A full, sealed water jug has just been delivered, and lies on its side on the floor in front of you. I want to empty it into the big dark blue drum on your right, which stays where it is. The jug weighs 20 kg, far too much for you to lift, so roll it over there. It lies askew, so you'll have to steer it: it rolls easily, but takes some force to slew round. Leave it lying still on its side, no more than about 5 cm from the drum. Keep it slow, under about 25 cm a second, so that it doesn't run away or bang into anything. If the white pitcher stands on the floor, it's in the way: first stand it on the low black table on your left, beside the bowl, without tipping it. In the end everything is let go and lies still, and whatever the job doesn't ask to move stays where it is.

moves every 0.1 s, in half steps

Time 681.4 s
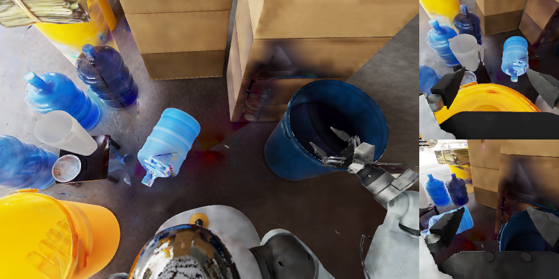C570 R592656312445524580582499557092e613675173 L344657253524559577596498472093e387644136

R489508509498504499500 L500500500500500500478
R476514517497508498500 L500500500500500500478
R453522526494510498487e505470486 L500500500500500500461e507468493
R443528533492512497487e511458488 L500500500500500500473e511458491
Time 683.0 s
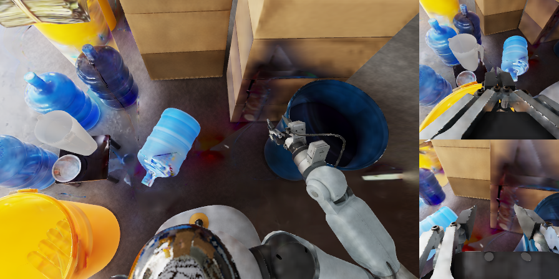C570 R562675336477542588597500526055e632653196 L344657253524560577596498471002e389635135

R434546525491512496491 Le504488498
R449532513492504497500
R452534513491500499490
R455542520492504501491
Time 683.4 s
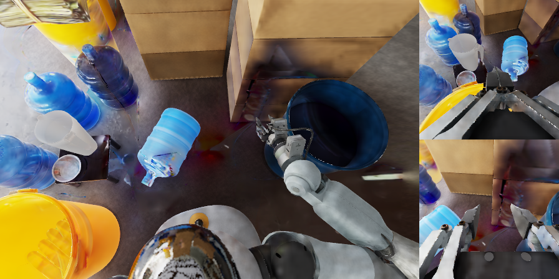C570 R552682340482547587598500520045e637647217 L344657253524560577596498471000e389633135

R442552523490502500493
R466536513493500500500
R468538512494500501491
R464548514492502501492
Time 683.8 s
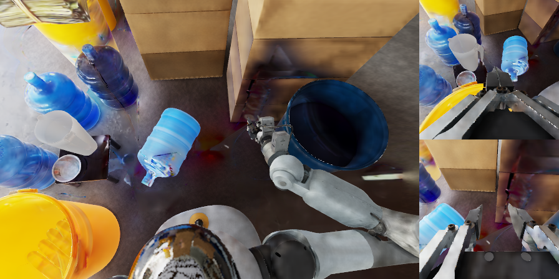C570 R546688343483550585598501519040e637643232 L344657253524560577596498471000e389633135

R449560513490500500493
R468540512493500500500
R467546509492498501491
R463552511493500503492
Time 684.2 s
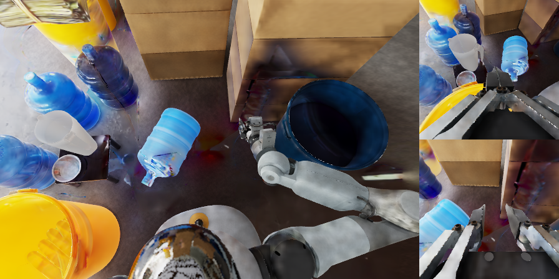C570 R537699346482555582598504519030e633641249 L344657253524560577596498471000e389633135

R456566511490500500494
R471546507493500500500
R470544508493500500491
R463552511492502501491
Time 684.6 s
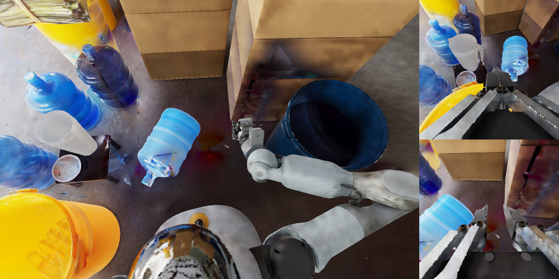C570 R530708347482559579598505518023e628640262 L344657253524560577596498471000e389633135

R453562511491500503493
R473546508494500501500
R473546508493502500492
R463552511492502501492
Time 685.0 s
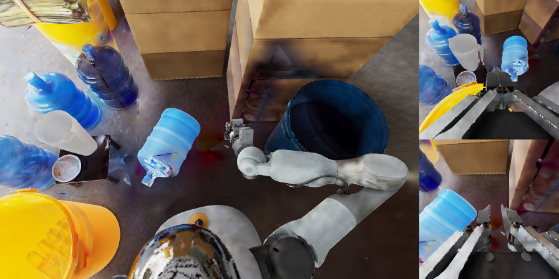C570 R524717349482562576598507517017e622641272 L344657253524560577596498471000e389633135

R453560511491500503493
R472544509494500501500
R474538509494500501495
R472540509494500501500
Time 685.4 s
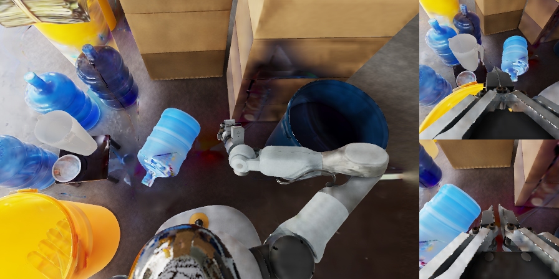C570 R516727351481566573598509516007e615644282 L344657253524560577596498471000e389633135

R472538509494500501500
R478532507494502501500
R481524506
R484520506e477492523
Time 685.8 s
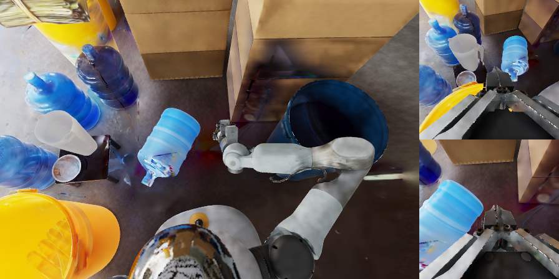C570 R512733352482568571598511515003e610646287 L344657253524560577596498471000e389633135

R488514504497500500500e480488518
R492510504497500500496
R492506504
R492508501
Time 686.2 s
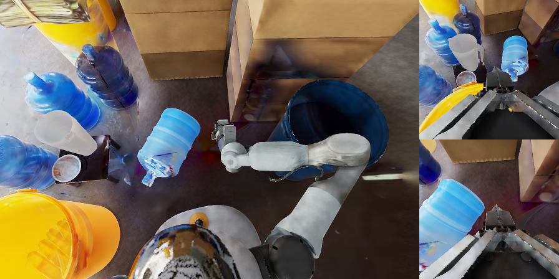C570 R510735352482569570598511515000e607645289 L344657253524560577596498471000e389633135

R492510501
R493510503
R493510503497500500500e488490511
R494508501e489486509
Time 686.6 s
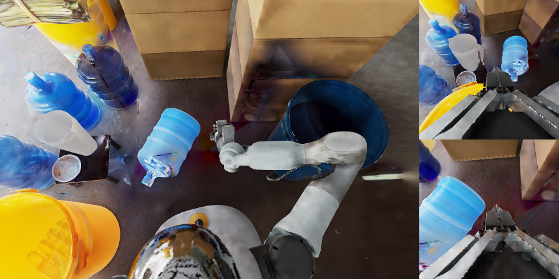C570 R509737352481570569598511515000e605645291 L344657253524560577596498471000e389633135

R498500503
hold
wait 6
L499502502e501504498
L500506503501500498500e501506498
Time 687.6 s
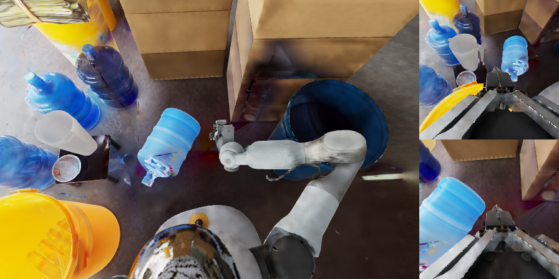C570 R509737353481570569598511515000e605644291 L344657253524560577596498472000e389634135

L499512504502498497500e501512498
L503518507503500495500e498518499
L506524509503500495500e497522500
L508528513503500492500e496526502
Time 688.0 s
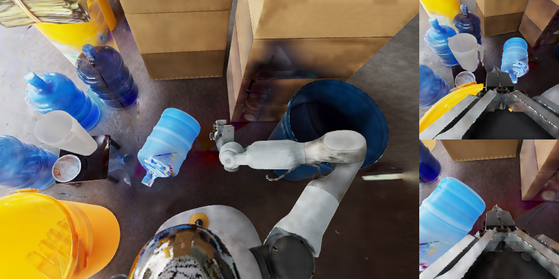C570 R509737353481570569598511515000e605644291 L344661254525557578596496473000e389637135

L510532517504500491500e495530504
L512538521505500489500e494536505
L516544526505500489500e493540507
L520546531505502489500e491542509
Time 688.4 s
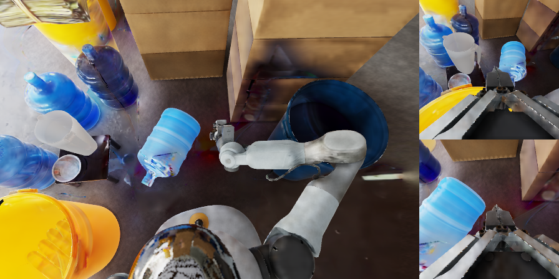C570 R509737353481570569598511515000e605644291 L345669258528553580596490473000e388644135

L525548534505502486500e489544512
L529550539505502486500e490546515
L534550546505504486500e487548518
L542550551506506485500e487550522
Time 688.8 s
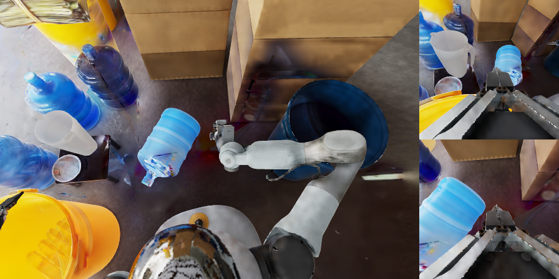C570 R509737353481570569598511515000e605644291 L350679266534547581594482472000e386653138

L548550558506506485500e486552527
L554550562505508486500e485552529
L562546568505510486500e483550535
L567542571505510486500e483548539
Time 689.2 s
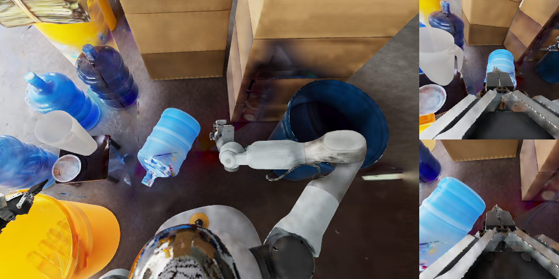C570 R509737353481570569598511515000e605644291 L361689278542541581591474467000e383663144

L575538574504510488500e483546542
L582534574504512488500e480542547
L591530576502516490500e479540551
L593526577501516491500e477536557
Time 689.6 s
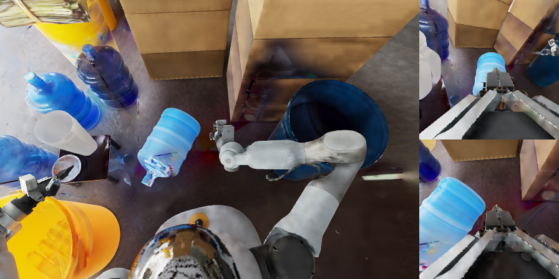C570 R509737353481570569598511515000e605644291 L376696293551535578585467459000e379672153

L597520575502516494500e476530559
L600518570501518496500e476524559
L602514566500518497500e477520562
L603510562500518500500e477514562
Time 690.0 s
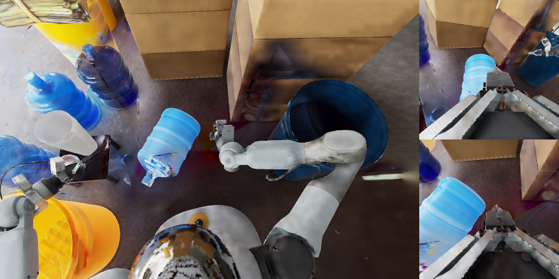C570 R509737353481570569598511515000e605644291 L393700305559534573580465451000e375676164

L603510555500518500500e477508562
L602510549499518502500e477502562
L597510543498518506500e477496562
L591508537499518509500e478488560
